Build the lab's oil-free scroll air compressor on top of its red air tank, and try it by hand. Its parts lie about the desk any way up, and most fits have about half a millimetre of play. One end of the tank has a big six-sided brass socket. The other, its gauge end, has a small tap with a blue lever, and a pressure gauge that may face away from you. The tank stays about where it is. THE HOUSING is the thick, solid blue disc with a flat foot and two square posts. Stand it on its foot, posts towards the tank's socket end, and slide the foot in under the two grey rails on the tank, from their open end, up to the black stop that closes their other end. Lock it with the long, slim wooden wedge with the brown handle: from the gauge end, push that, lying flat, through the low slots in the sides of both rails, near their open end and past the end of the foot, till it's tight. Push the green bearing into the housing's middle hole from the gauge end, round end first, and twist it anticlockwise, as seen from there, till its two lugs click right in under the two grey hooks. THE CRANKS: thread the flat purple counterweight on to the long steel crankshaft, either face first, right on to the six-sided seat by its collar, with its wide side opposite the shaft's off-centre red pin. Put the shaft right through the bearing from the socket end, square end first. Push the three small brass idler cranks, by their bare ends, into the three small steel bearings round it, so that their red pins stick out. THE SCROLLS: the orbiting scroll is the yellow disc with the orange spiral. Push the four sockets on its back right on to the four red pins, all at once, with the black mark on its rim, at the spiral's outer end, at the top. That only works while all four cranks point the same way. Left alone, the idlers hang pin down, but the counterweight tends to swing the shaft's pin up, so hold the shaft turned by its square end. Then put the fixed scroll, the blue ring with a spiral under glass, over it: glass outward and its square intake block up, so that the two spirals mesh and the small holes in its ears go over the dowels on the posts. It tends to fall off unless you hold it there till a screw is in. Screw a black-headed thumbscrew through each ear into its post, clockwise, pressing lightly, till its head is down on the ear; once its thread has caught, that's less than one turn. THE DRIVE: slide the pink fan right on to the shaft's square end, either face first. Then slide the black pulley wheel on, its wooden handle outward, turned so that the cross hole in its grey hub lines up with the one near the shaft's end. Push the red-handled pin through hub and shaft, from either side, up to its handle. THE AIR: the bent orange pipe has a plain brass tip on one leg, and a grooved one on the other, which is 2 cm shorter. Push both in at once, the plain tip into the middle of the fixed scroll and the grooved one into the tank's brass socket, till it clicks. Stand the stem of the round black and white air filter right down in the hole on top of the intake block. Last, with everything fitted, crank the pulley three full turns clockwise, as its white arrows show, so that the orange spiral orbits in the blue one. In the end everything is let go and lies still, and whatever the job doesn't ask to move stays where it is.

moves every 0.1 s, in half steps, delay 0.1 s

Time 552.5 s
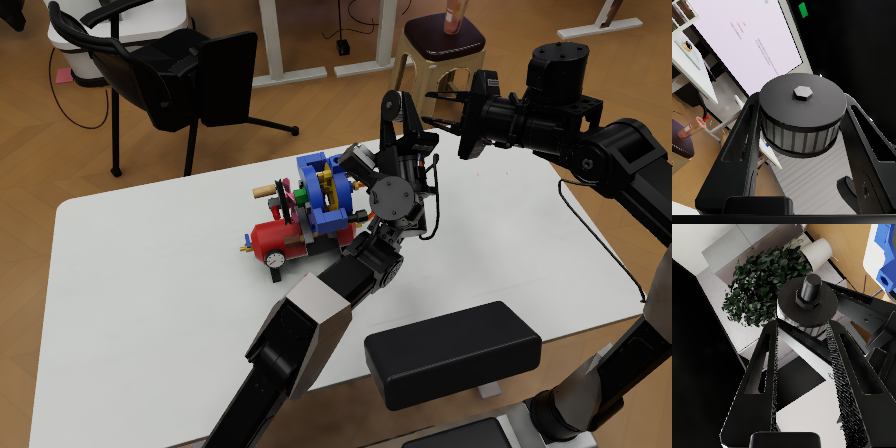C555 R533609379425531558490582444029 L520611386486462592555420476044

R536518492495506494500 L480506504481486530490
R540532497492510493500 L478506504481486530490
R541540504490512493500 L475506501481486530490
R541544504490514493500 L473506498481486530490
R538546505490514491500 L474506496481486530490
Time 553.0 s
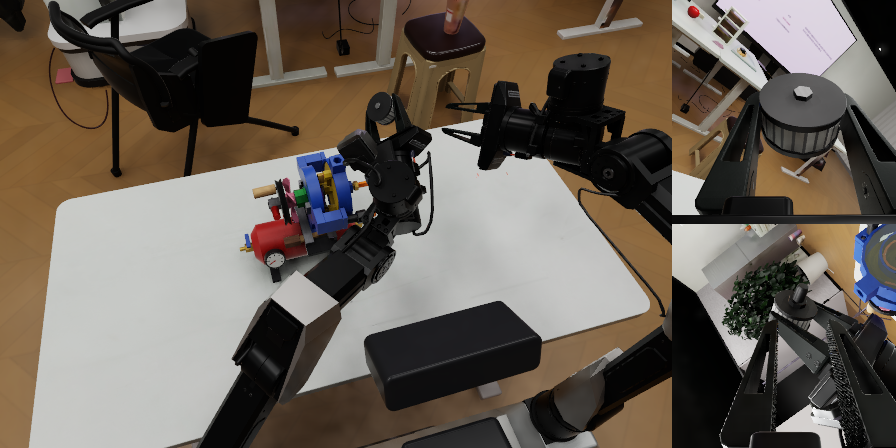C555 R542615378430537561490580440029 L515614387483474595576435496044

R538548505490514491500 L472506496483488530490
R536548505490512493500 L473506494483488530490
R536550505488512492500 L469508493481488530490
R538548505490514493500 L469508491481488530490
R539548503490514493500 L469508491480488532490
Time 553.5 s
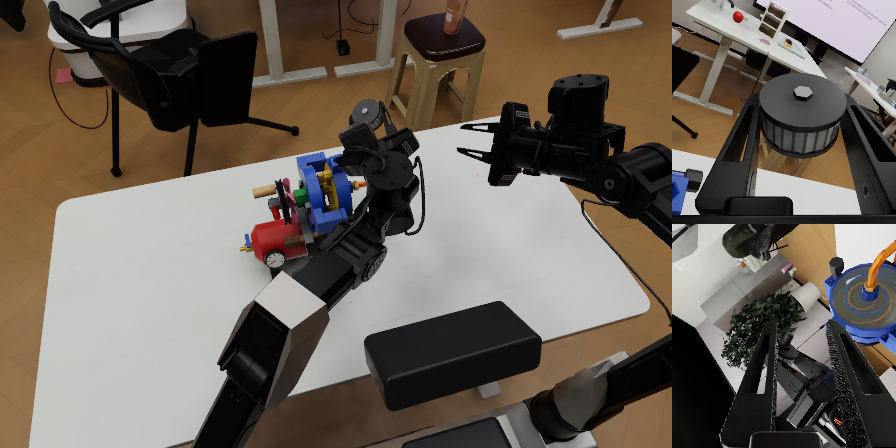C555 R549626379439546564489575435029 L510617386480484597589456511044

R535544500492512493500 L470510489480490532490
R532540499492512493500 L469510486479490529490
R528536498493510494500 L467512486479490529490
R526534497493510496500 L467512486481492530490
R517520499497506497500 L478506489488494519490
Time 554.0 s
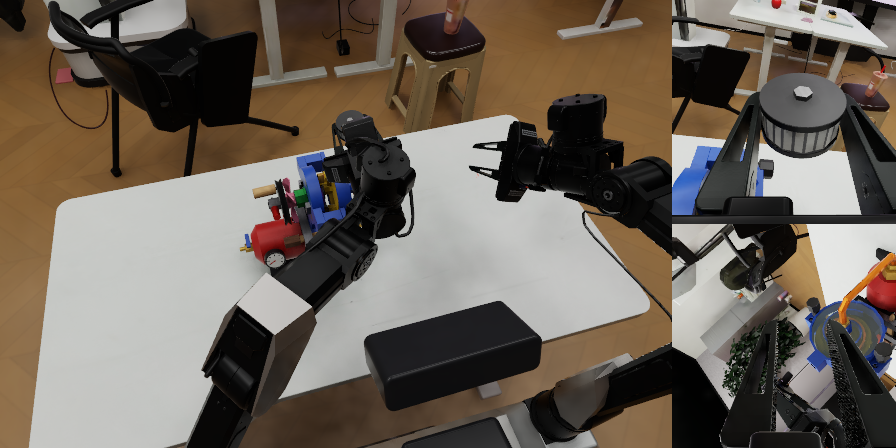C555 R556636379448554566487571431029 L503621384475495597596484524044

R515514500497504497500 L480508490489496516490
R513512500499504498500 L482514490489496516490
R513512500 L484510491492496514490
R509510498498504499500 L488510497496498507490
R508506500 L494512498
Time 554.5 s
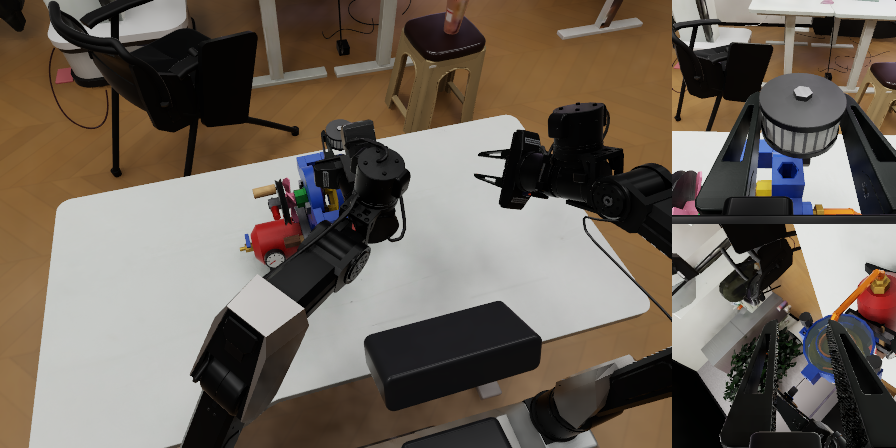C555 R559639378451557566486569429029 L499624382472500596596499528044

R508508500499502498500 L496514499
R508508500 L496512499
R508508500498504499500 L496512499
R506508500 L497508497499498502490
R504504499 L496502499
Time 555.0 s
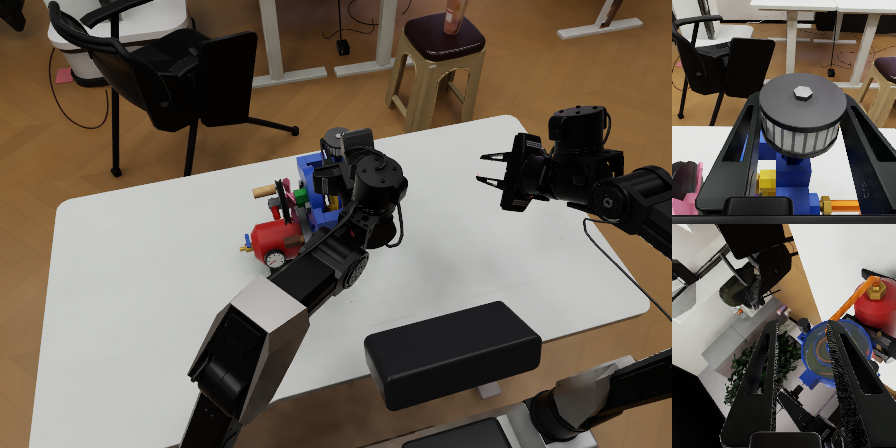C555 R560641378452558566485568429029 L499628382472500596596500528044

L498498499
L499498498
hold
L499496498
L498496499
L498496499
hold
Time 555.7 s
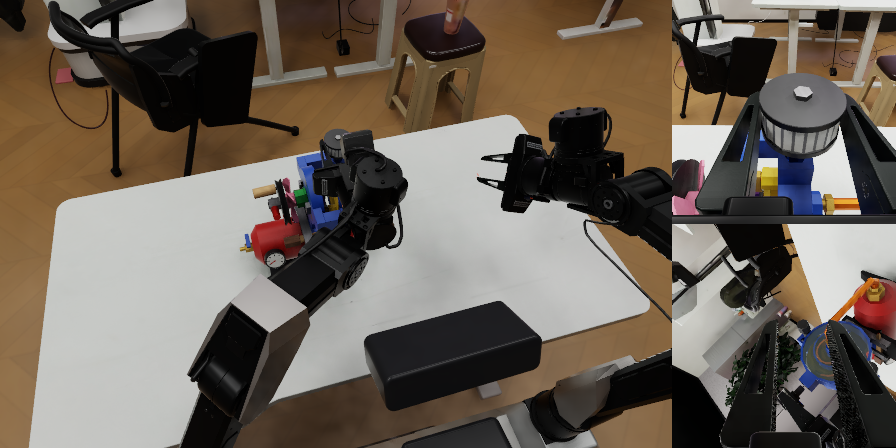C555 R561641378453558566485568429029 L499628382471500596596500529044

L498502499
L498510499
L498510499
L500508500
hold
hold
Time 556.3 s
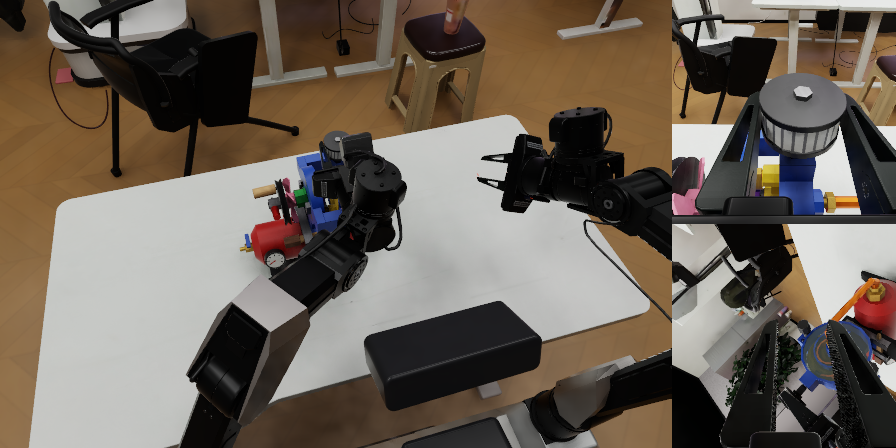C555 R561641378453558566485568429029 L498629381471500596596500529044

L500502500
L500506500
L500508500
L500508500
L500510500
L499516502
L499516502
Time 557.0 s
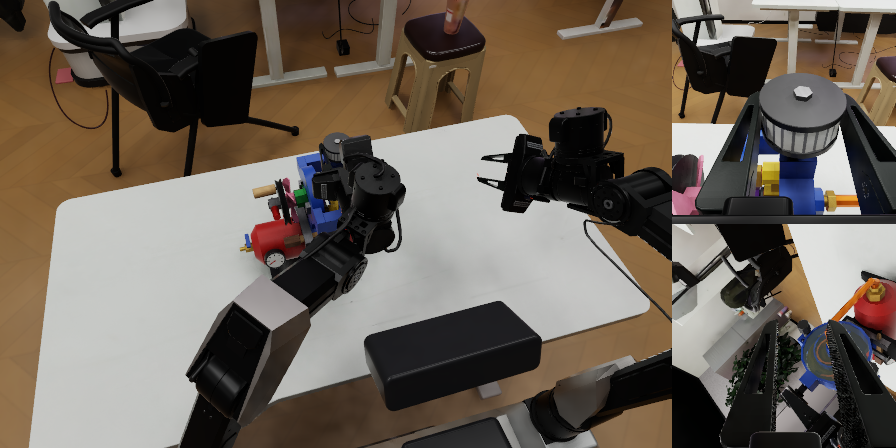C555 R561641378453558566485568429029 L498630381471499596596499529044

L499518502
L499520502
L499516502
L499514502
L499512502
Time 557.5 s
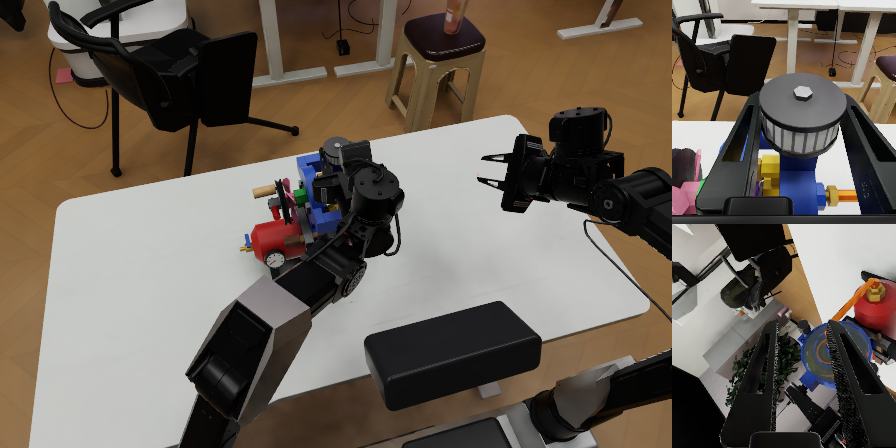C555 R561641378453558566485568429029 L498632381471499596596499529044

L499512502
L499514502
L499512502
L499510502
L499508502
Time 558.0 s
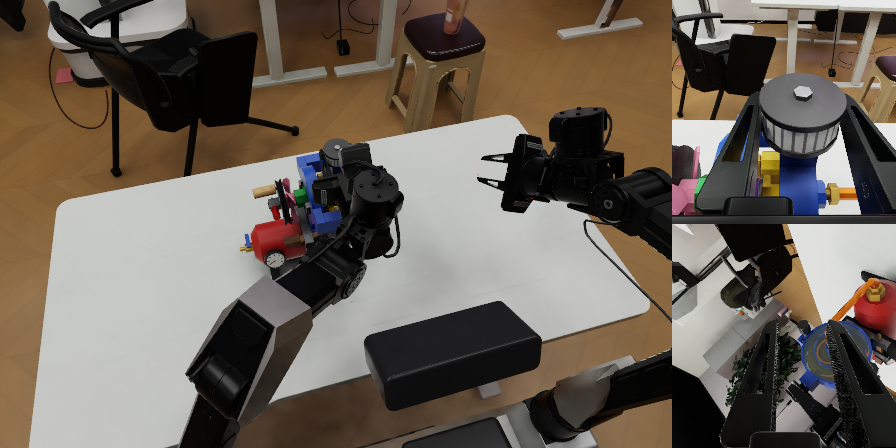C555 R561641378453558566485568429029 L498633381471499596596499529044

L499508502
L499508502
L499508502
L499508502
L499506502
L499506502
L499506502
L499504502
L499506502
L499504502
L499504502
L500504500
L500500500
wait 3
L500500500500500500522
L501500498500500500522
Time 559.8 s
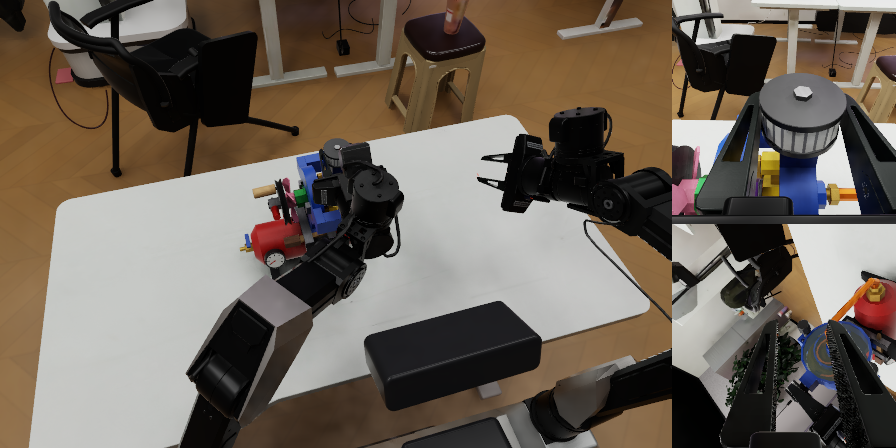C555 R561641378453558566485568429029 L498633381471499596596499529045

L501500498500500500519
L503490497
L501486496
L501490496
L501492496
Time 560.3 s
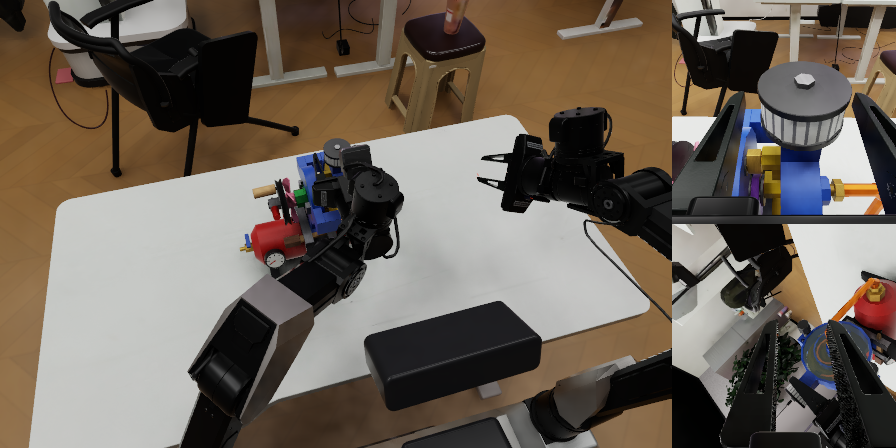C555 R561641378453558566485568429029 L498635382471500596596501529065

L501494498
hold
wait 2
L506498487
L508500473
L519500449
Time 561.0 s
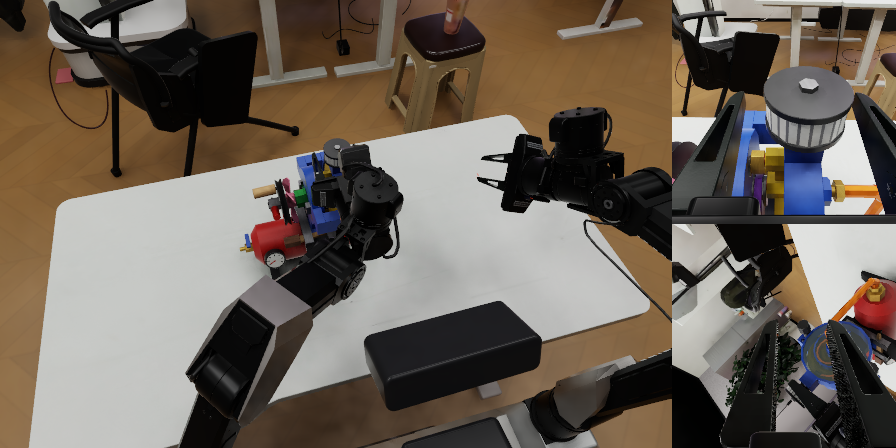C555 R561641378453558566485568429029 L498634380470500595595500530065

L524500434
L521496437495514509500
L511494449490524518500
L497492468489526524500
L491494481491526524500
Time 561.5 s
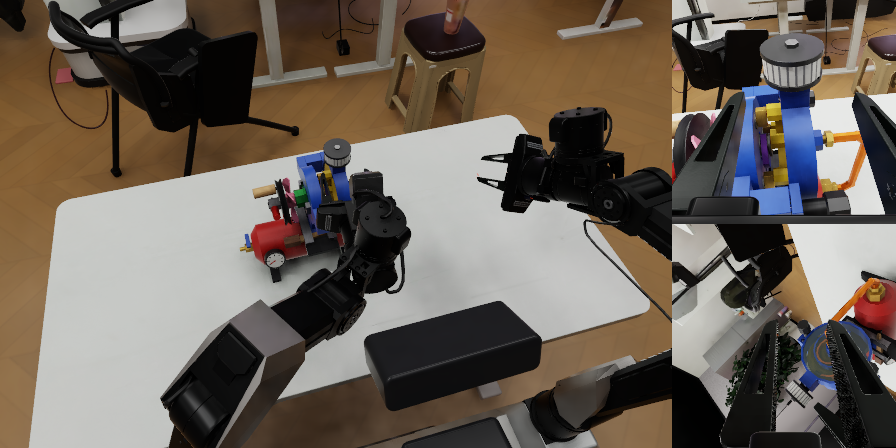C555 R561641378453558566485568429029 L502634368481502598598510519065

L488500490491526524500
L485504495490526526500
L485504495492526527500
L482506497493526525500
L484510497493528525500
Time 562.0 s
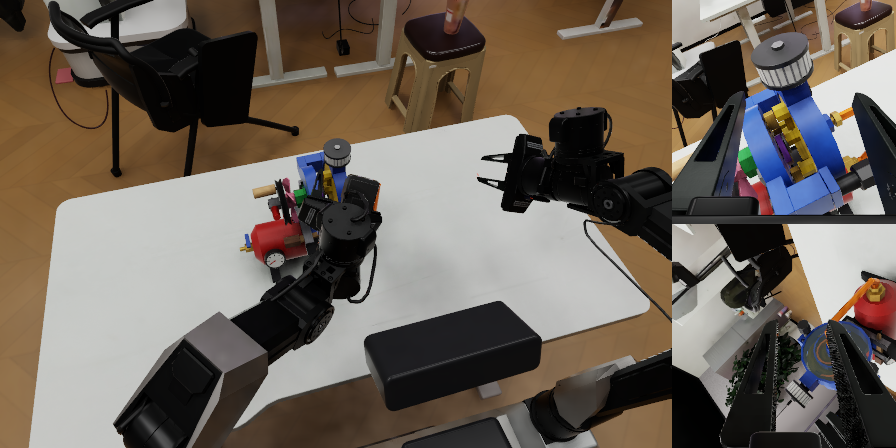C555 R561641378453558566485568429029 L501633365508507599593534490065

L482512497493528525500
L478512498495526524500
L478512498497526524500
L476516497497528524500
L474516496498528522500
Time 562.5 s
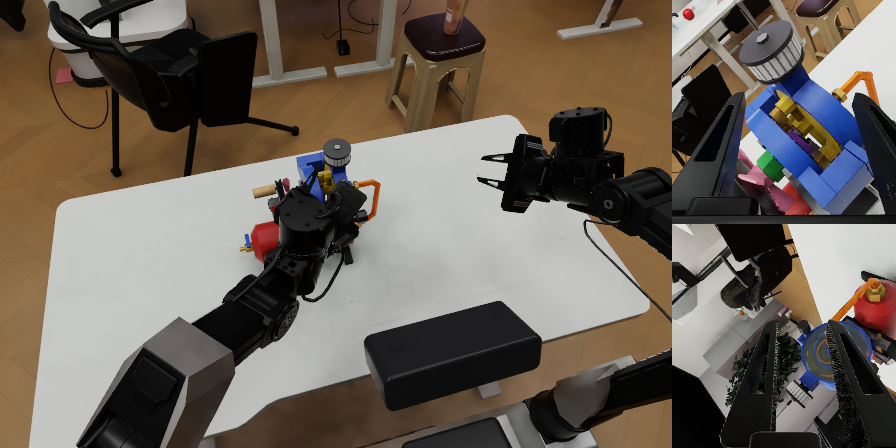C555 R561641378453558566485568429029 L498636364532515594578553466065

L468516497499528523500
L466518496501528523500
L461518497504528522500
L459518496504528520500
L451518496507528519500
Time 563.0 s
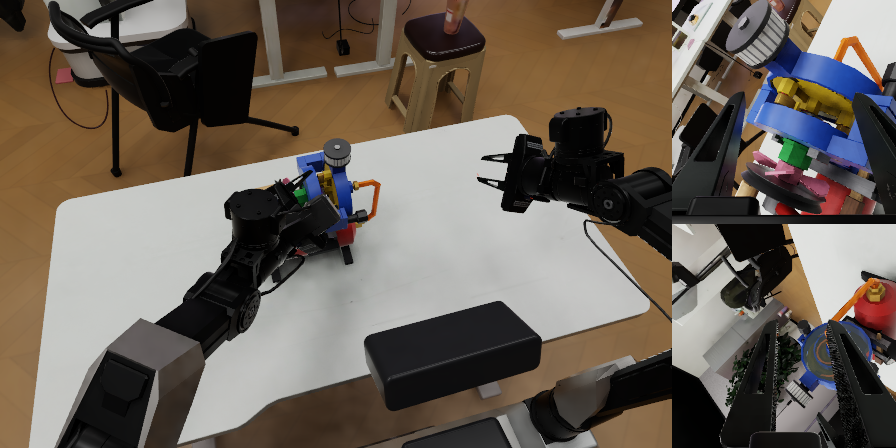C555 R561641378453558566485568429029 L492639363553520582553568450065

L447518497509528519500
L436520498511526518500
L432520498514526517500
L423522500517522513500
L418522503517520511500
